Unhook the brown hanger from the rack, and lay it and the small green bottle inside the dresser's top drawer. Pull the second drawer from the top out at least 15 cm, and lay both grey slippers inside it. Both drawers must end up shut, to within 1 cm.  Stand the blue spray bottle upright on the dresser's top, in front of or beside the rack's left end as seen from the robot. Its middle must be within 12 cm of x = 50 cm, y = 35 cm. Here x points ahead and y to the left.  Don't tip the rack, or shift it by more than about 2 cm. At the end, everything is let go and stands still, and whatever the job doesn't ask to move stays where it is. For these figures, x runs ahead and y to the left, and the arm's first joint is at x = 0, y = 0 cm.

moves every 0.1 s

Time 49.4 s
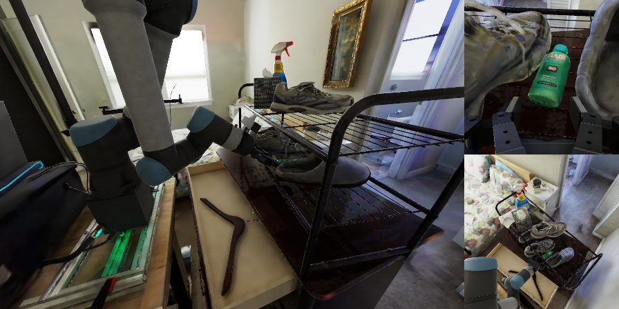C525 R533568376579559520525500403048

R511509504
R511508503
R511508502
R511506499500502500500
R510505498500504501500
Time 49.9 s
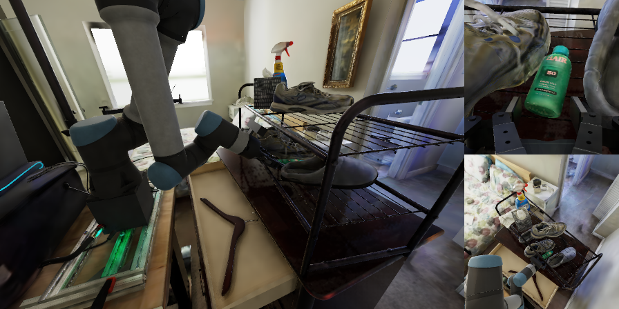C525 R538571376579559519523500403048

R507502498500503501460
R503501500500501500460
R501500501500500500460
R500500501500500500463
R493495499500500500463
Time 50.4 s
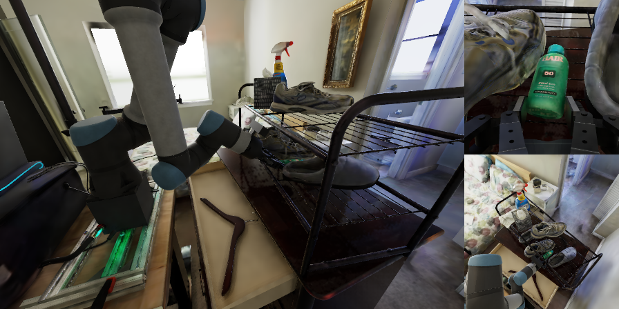C525 R539571376579559517521500402037

R485489497500500499463
R469477491
R459469487
R455465495502506501490
R458467505504511501490
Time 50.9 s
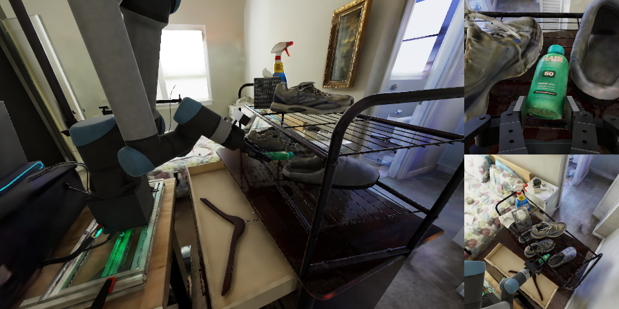C525 R524560373579559515517502402037

R460470516507517502490
R461471520507519502490
R462471524508521502490
R462471524507520502490
R461472524508520502490
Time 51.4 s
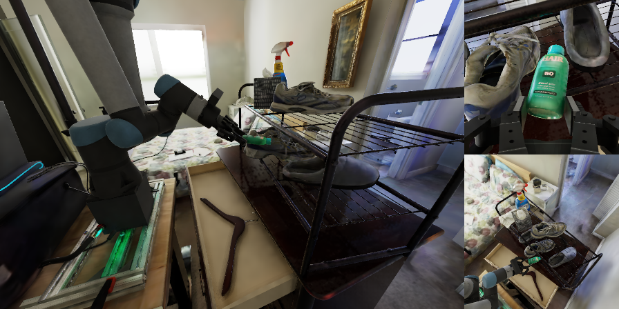C525 R506546382579561497487513402037

R461472524508520502490
R461472524508521502490
R461471524507520502490
R462471524507520502490
R462471523508520501490
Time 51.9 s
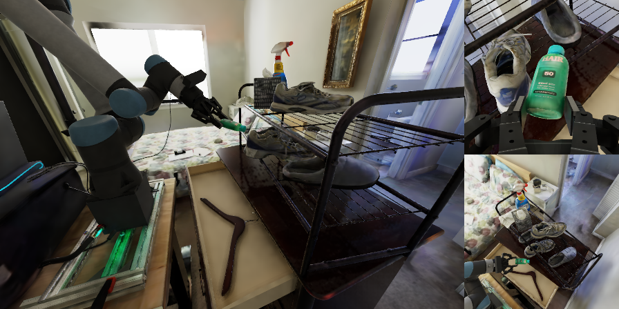C525 R488534393573566480455523414037

R477481515505513500490
R490490506502505499490
hold
hold
hold
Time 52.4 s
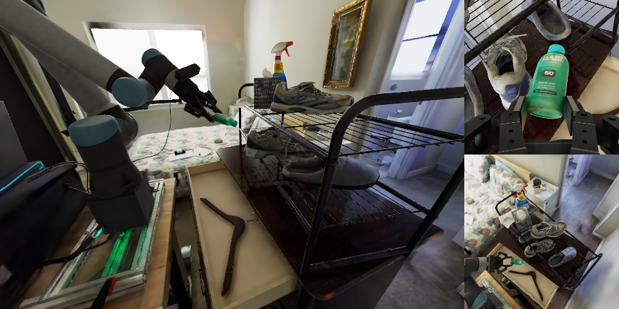C525 R484530395571566476449526418037

hold
R501501501501501501490
R502504504501501502490
R505510509502502504490
R507516514503503505490
R509521519505505507490
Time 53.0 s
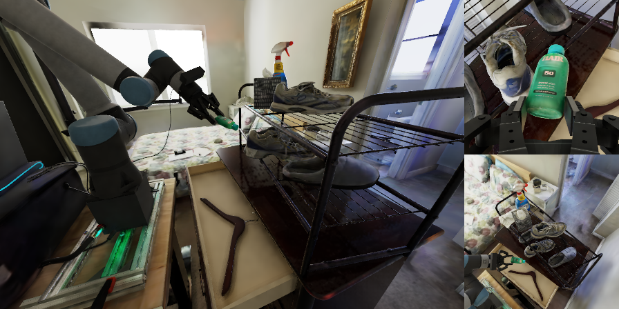C525 R486534399567570476445526421037

R509527523505507509490
R509532527504508510490
R507538531503509511490
R505543534502510511490
R502548537501511511490
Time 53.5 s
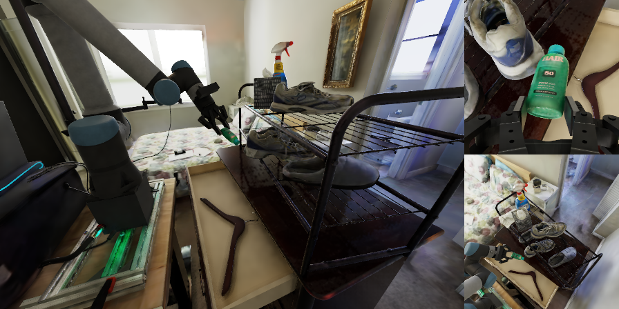C525 R489549411553580473432521430037

R499553539499512511490
R495557540497512510490
R490560540494513509490
R485563539492512507490
R481565536491512505490
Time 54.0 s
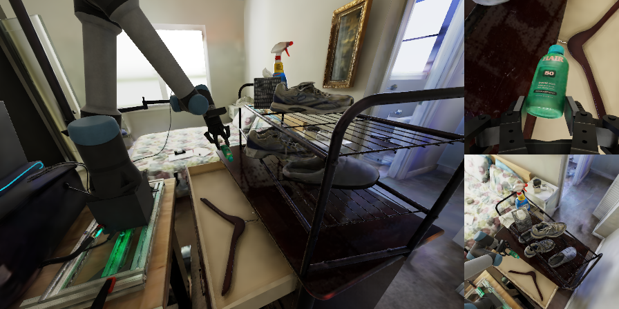C525 R486575429534585460417506444037

R477566533490511503490
R473566530489510501490
R470565526488509499490
R468563521487507497490
R468560516487506496490
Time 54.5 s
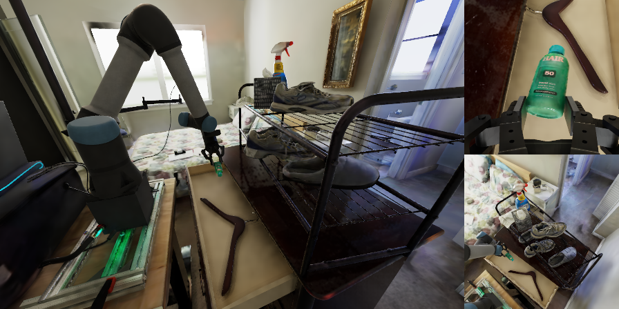C525 R472607443526575439409497458037

R468555512488504495490
R469551508489504495490
R471545505490503495490
R475538502492502495490
R480531501493500495490
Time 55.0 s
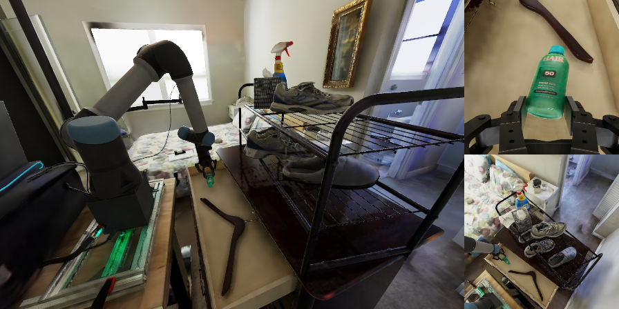C525 R460628446528562427407499463037

R485523500495500496490
R491514500497500498490
R495506499
R498502499
R499502499
R499502499
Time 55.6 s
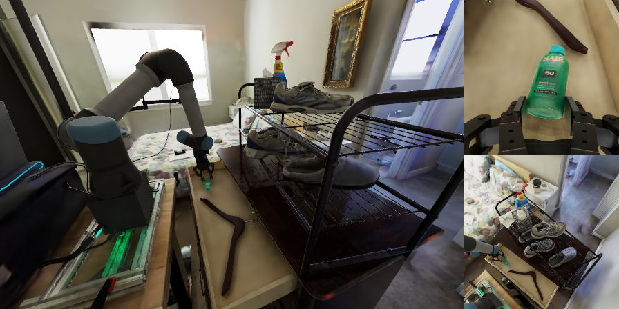C525 R457632446530559425407500463037

R499502499
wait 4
R500503500
R500507500
R500511500
R500514500
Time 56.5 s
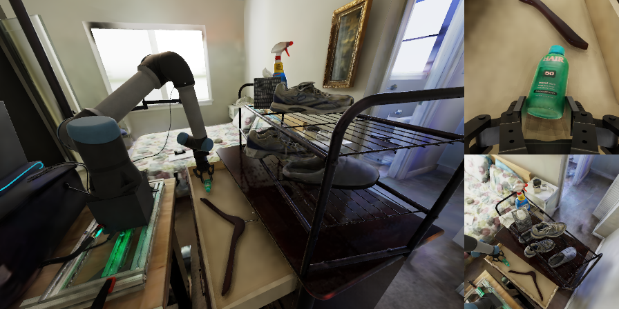C525 R456635445530559425407500463037

R500509500500500500518
R500504500500500500518
R500500501500500500518
R500500501500500500512
R497479502500498500468
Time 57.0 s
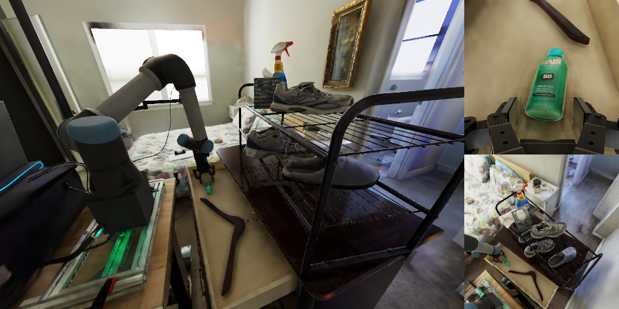C525 R456637446530559425407500463054

R493458502501497500467
R479447506504490499469
R467453509506485499484
R458457512507480499500
R459457512507480500500
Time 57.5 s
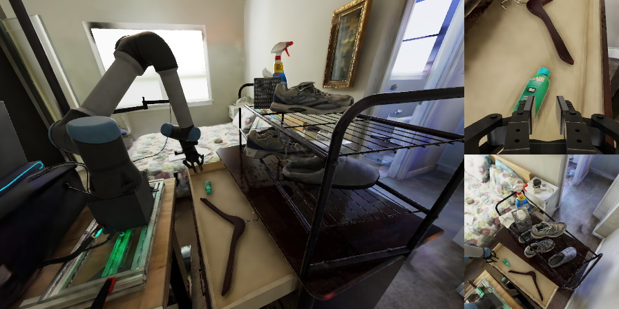C525 R444616449544564437416504446022

R459457512507480500500
R459457512507481500500
R474472508505488499500
R489487503503495500500
R500498500
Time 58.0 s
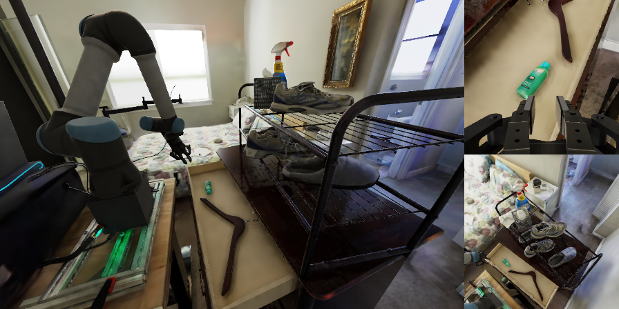C525 R431604452555568452429509430022

hold
R501498499
R501498500
hold
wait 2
R485513509499494501500
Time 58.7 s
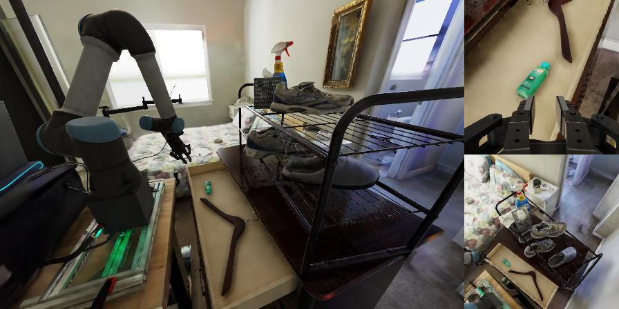C525 R431604453555568452429508430022

R451542525497479504500
R418570534495467507500
R421567525495469506500
R456537510497484503500
R488511501499495501500
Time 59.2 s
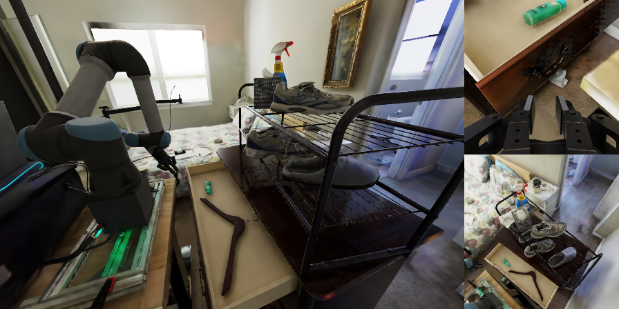C525 R406625462565570470457500410022

hold
hold
hold
hold
R505503501
R511505503
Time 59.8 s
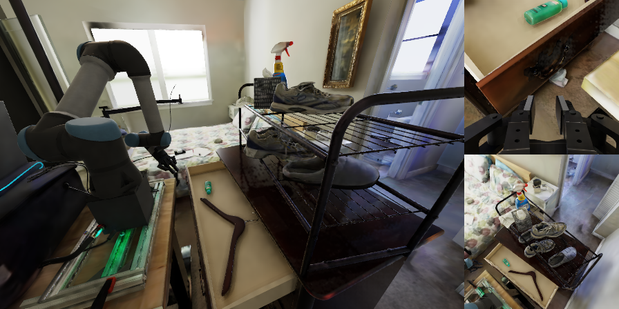C525 R407625462564570470458500409022

R515506505
R515506505499499499500
R515506505
R510505504
R511503504
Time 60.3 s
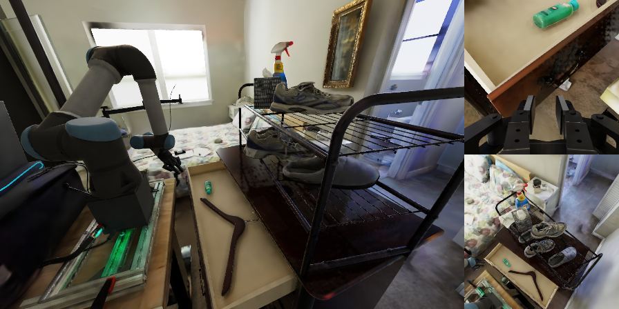C525 R413628464565570470458500409022

R513501504500499499500
R517501505
R516501506500498499500
R516501505499498499500
R516500505
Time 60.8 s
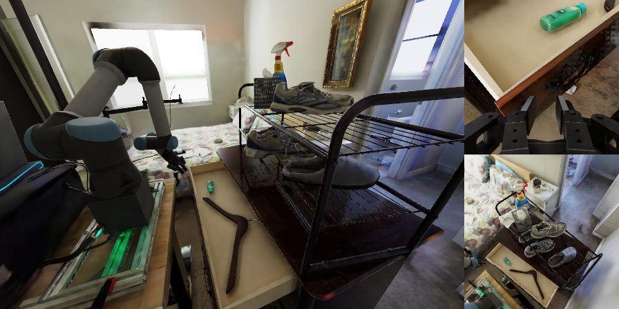C525 R419628467567569471461500408022

R517500505499498498500
R516500505
R516501505
R516501506500499499500
R517501506500498498500
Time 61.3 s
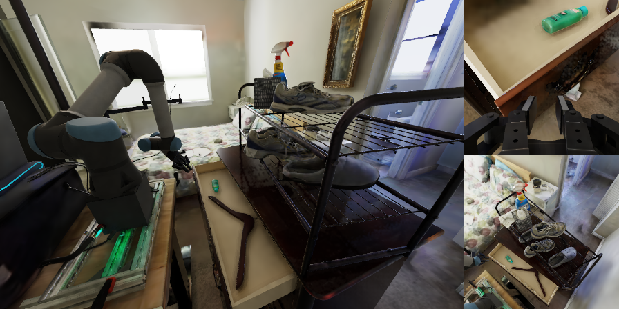C525 R426628469568567472463500407022

R517500506
R517500506500498499500
R517500506
R517501506499498499500
R516501505
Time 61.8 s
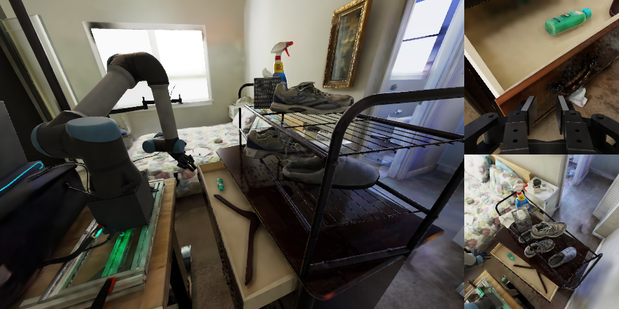C525 R433628472570566474465500406022

R516501505500498498500
R516500505
R517500505500498498500
R517500505
R517500506499498498500
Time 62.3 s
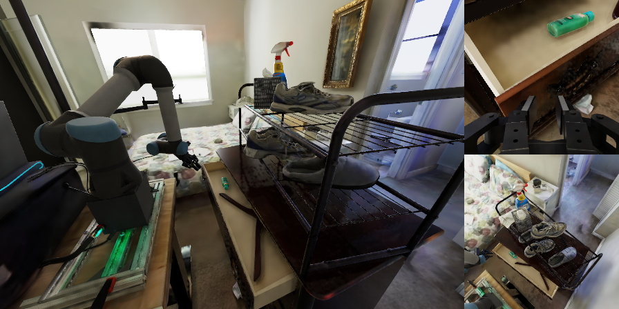C525 R440628474572565476468500405022

R517501506
R517501506
R516501505500499499500
R516500505500498499500
R516500505499498498500
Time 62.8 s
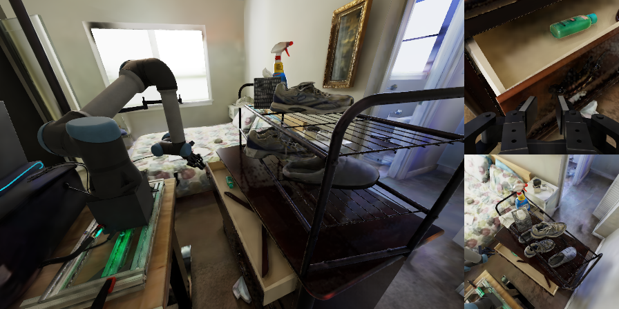C525 R447628476574564477470500405022

R517500505
R517501505499499498500
R517501505500498499500
R517501505
R517500505500498499500
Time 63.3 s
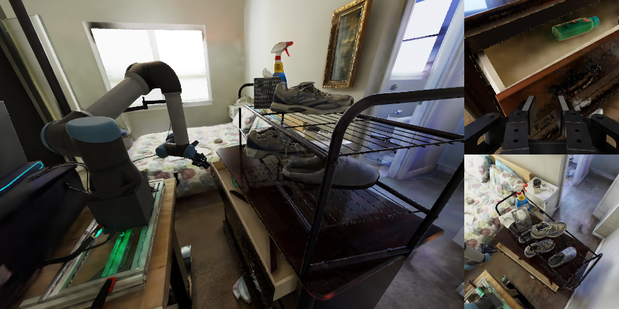C525 R454628479575562479473500404022

R516500505
R515501505500498498500
R516501505
R517501505499498499500
R517500505
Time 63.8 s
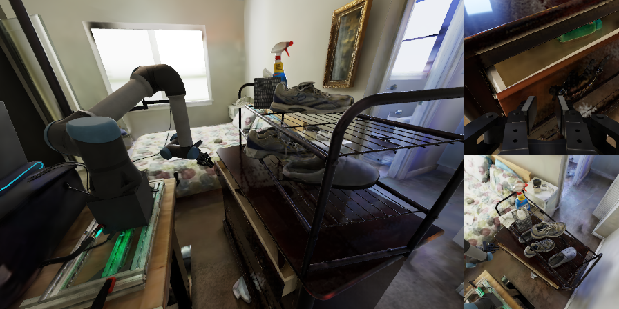C525 R461628481577561481475500403022

R516501505499499499500
R516501505500499498500
R517501505
R516500505500498499500
R512500504
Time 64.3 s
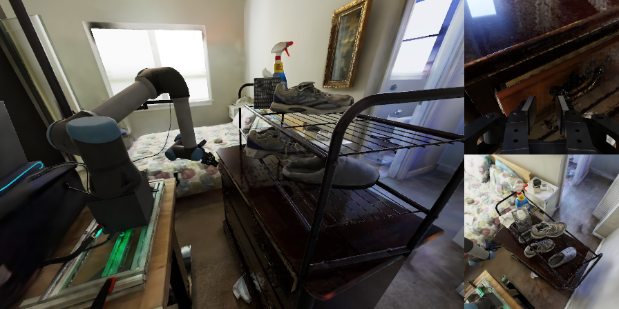C525 R468628484578560482478500403022

R509501503
R507501502
R507501502500499499500
R507501501
R507501502
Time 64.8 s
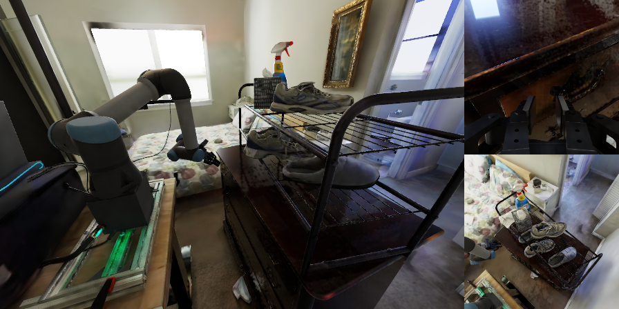C525 R471628485579559483479500402022

R505501501
R502501500
R486490503
R471479506
R475481506
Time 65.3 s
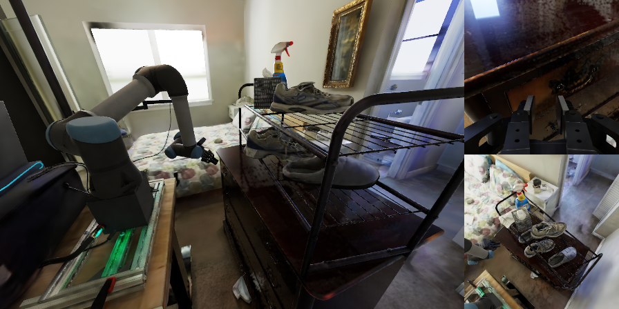C525 R467625486579559483479500402022

R489491503
hold
hold
R501505499496499500500
R502521498487496502500
R503544496474493504500
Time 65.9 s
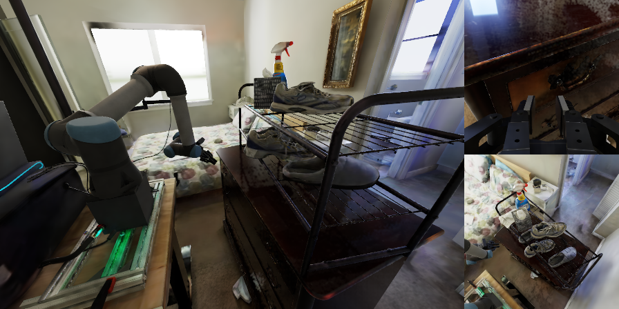C525 R465627486579558479482490402022

R503564493463490507500
R502575489455487509500
R501579485452486511500
R499576482452486511500
R498567481457487511500
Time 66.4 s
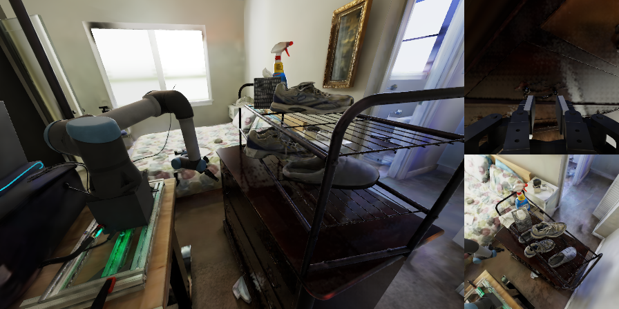C525 R466660480577547457506427431022

R497554483465489510500
R497535488478493507500
R498516494490497503500
R499504498497499501500
hold
